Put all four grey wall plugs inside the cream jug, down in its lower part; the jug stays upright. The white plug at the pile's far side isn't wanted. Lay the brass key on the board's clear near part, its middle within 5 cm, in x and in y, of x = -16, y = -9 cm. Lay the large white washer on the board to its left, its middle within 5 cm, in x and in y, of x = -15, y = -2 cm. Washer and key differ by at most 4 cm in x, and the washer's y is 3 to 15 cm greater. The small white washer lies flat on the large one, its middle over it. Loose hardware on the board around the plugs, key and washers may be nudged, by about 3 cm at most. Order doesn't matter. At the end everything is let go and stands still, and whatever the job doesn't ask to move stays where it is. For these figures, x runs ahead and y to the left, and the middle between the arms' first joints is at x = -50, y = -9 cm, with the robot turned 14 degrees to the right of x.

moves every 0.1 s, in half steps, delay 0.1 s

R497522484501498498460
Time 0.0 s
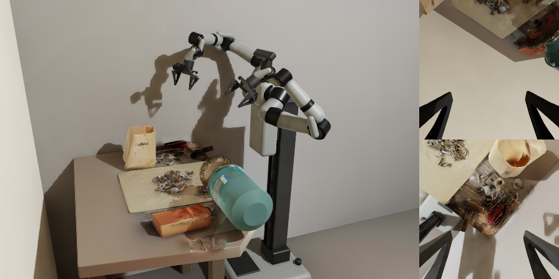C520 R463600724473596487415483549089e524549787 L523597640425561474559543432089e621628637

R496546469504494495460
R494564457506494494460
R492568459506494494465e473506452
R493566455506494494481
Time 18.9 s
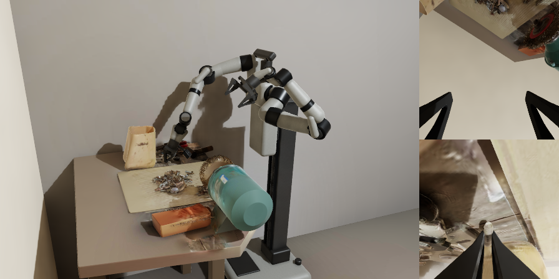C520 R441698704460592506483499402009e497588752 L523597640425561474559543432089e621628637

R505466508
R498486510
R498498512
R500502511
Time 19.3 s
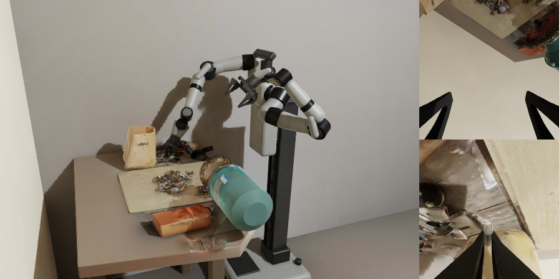C520 R442692703460591506483498401009e498583753 L523597640425561474559543432089e621628637

R501502509
R501502509
R501500509
R502500507
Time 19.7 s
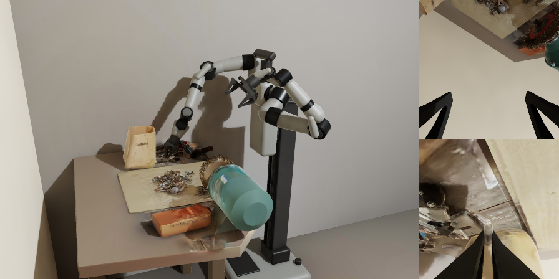C520 R442692704460591506482499402009e498583753 L523597640425561474559543432089e621628637

R501502504
hold
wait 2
R498472499497506497492
R494444498494512494492
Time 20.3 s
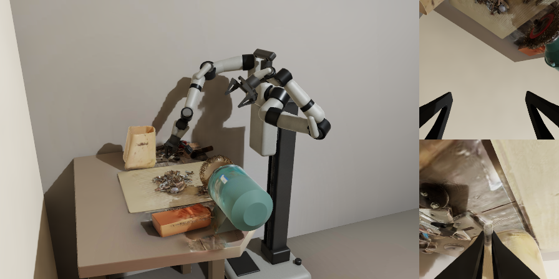C520 R442692705461592508481500402009e498582754 L523597640425561474559543432089e621628637

R486404497490518492492
R484382492487520489492
R485378495487522489492
R484380498486522491492
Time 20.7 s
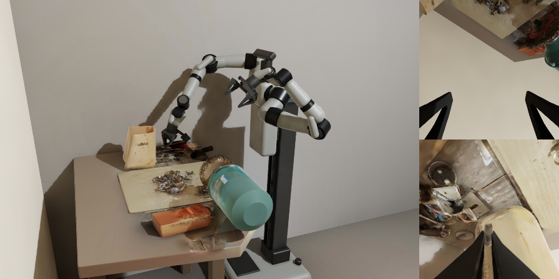C520 R440675705468595507467496406009e501574758 L523597640425561474559543432089e621628637

R483386494483524489492
R476386491481526489492
R461406490480528491492
R449426494480532491492
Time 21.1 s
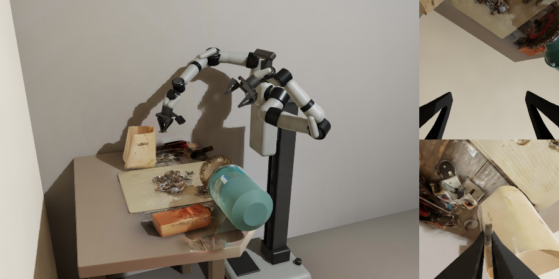C520 R437653704477597501450489414009e504566763 L523597640425561474559543432089e621628637

R443456492480532491492
R440480489477530492492
R439498486479530492492
R441502481479530492492
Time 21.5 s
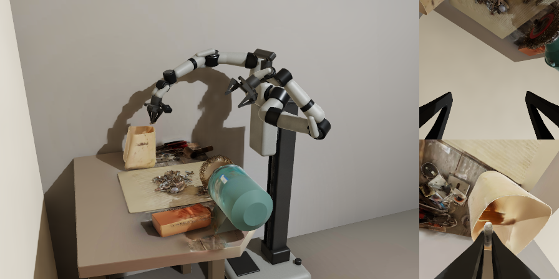C520 R426643703481598492433481428009e503567762 L523597640425561474559543432089e621628637

R455530477485522495492
R468558478491512497492
R480566480494506498492
R484564479
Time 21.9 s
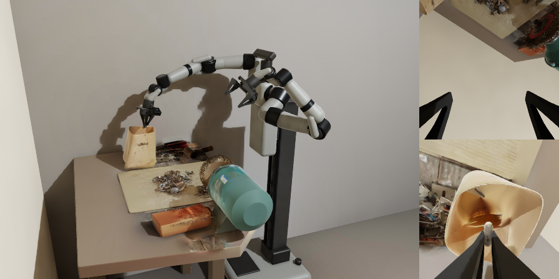C520 R416648701483597485421478442009e498576756 L523597640425561474559543432089e621628637

R484564479
R486558480
R492558480
R492550480
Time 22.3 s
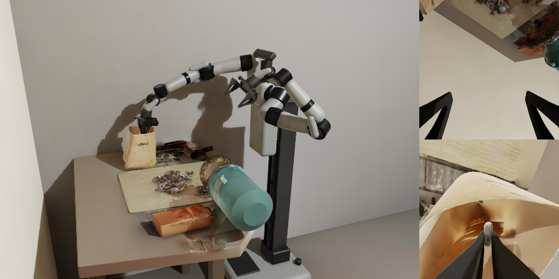C520 R412662699483597485420478445009e496585750 L523597640425561474559543432089e621628637

R495530485
R500512489
R497498490497498503514
R496496494497498503508
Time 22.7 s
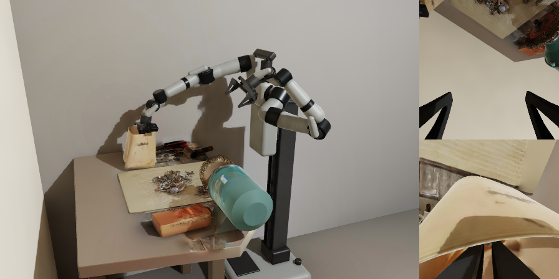C520 R412668697484597485420478444009e495589747 L523597640425561474559543432089e621628637

R496496494497498503506
R496496494
R498496495
hold
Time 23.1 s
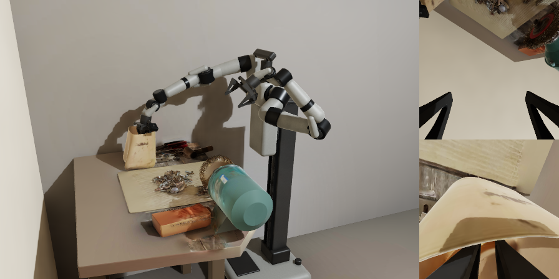C520 R412667697483597484420477444017e495589747 L523597640425561474559543432089e621628637

R505470504
R509442510
R512404519
R512388532
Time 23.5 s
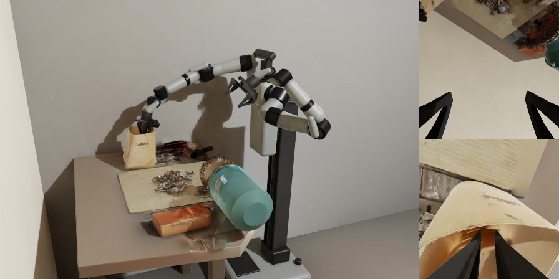C520 R414660695483597481422475443017e496584751 L523597640425561474559543432089e621628637

R511404529
R508430524
R509472516
R507498511
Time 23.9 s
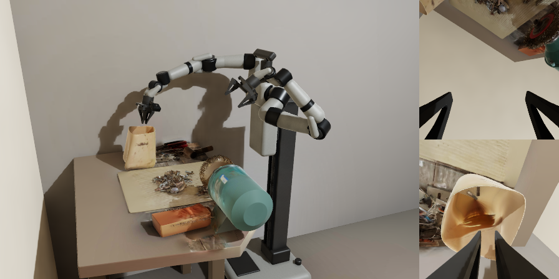C520 R415642699481596481422473443017e499574757 L523597640425561474559543432089e621628637

R504506508
R504508508
R504506508
R504506508
R502506505
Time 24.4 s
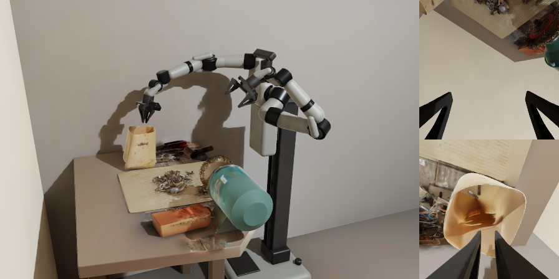C520 R416641699481596482422474443017e499573757 L523597640425561474559543432089e621628637

R501504503
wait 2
R521506484503500497500
R541508470505498493500
R557506455506492494500
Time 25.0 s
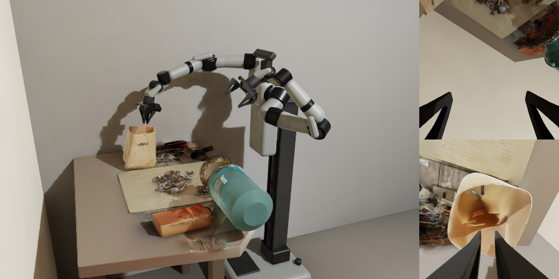C520 R417643700483597483420476444017e499573758 L523597640425561474559543432089e621628637

R558500445506492496500
R558502446506492496500
R554510450506492496500
R556518452506494496500
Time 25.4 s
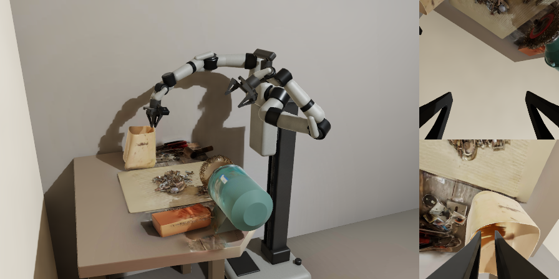C520 R429645691489599487422483440017e501571755 L523597640425561474559543432089e621628637

R556520452506494496500
R553528453504492495500
R550534456503494497500
R548538462503496497500
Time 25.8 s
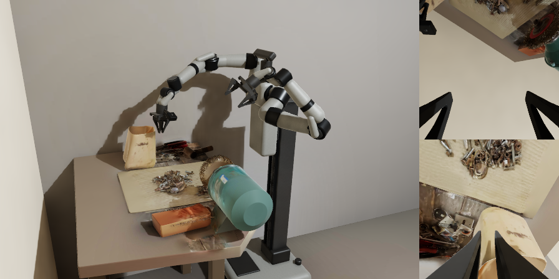C520 R439650683493599491423489437017e501572751 L523597640425561474559543432089e621628637

R546550461503494497500
R543554463503494497500
R540556466503494497500
R540556466503494499500
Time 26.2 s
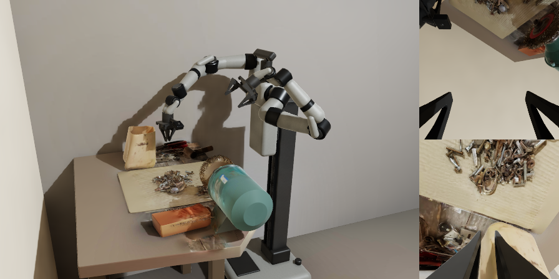C520 R448660677496600494424494435017e501575746 L523597640425561474559543432089e621628637

R538558467503496499500
R536556471503496499500
R537556469503494499500
R530556470502496501500
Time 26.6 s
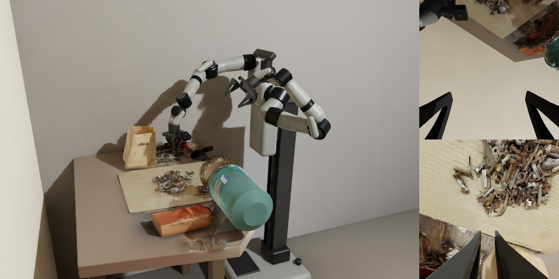C520 R457672671500600497426498433017e500581741 L523597640425561474559543432089e621628637

R530556470502496501500
R526554475
R516546480502498501500
R507538488
